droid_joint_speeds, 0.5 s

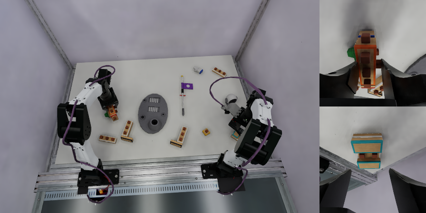R joints -31 82 55 -63 0 -77, 175 -450 78, 0 0 -100, 72 -70 0, 84. L joints -8 107 80 -49 -6 -29, 367 255 62, 24 6 -97, 36 -93 3, 42. Camera -179 4 974, 50 -2 -86, -6 -100 -1

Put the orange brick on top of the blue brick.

[0.00, 0.00, 0.00, 0.00, 0.00, 0.00, 0.11, 0.01, 0.00, -0.09, 0.09, 0.00, 0.00, 1.00]
